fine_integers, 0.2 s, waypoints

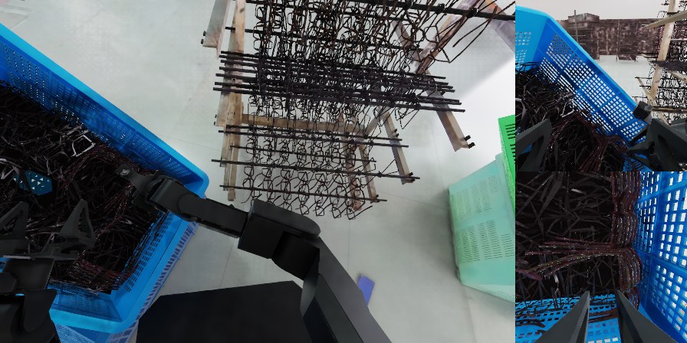R 470 213 554, 43 61 -67, 84 -54 5, 27. L 361 297 733, 100 -4 2, -4 -100 1, 99. Camera 197 -37 1137, 46 -12 -88, -11 -99 8
46973,21348,55418,-22555,-12673,-10491,2672,36133,29722,73270,21772,-360,22164,9939

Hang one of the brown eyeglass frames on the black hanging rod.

50018,21365,53501,-23422,-13278,-10484,2836,36143,29734,73278,21769,-362,22171,9939
